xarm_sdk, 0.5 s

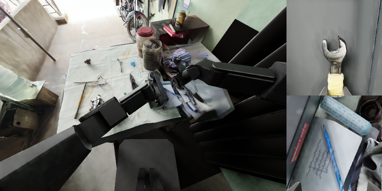R 559 -172 153, 35 24 -91, 57 -82 0, 56. L 511 -56 18, 8 -37 -93, 21 -90 38, 11. Base. Camera 220 25 578, 50 0 -87, -1 -100 -1
right.set_servo_cartesian([558.5, -172.0, 152.7, 180.0, -25.0, 34.9])
right.set_gripper_position(478)
left.set_servo_cartesian([510.7, -56.5, 18.4, 157.8, 0.4, 12.9])
left.set_gripper_position(98)
base.move(0.0, 0.0, 0.0)

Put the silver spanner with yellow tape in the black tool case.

right.set_servo_cartesian([558.5, -172.0, 152.7, 180.1, -25.0, 34.8])
right.set_gripper_position(491)
left.set_servo_cartesian([508.6, -54.8, 22.7, 158.6, 1.2, 13.8])
left.set_gripper_position(225)
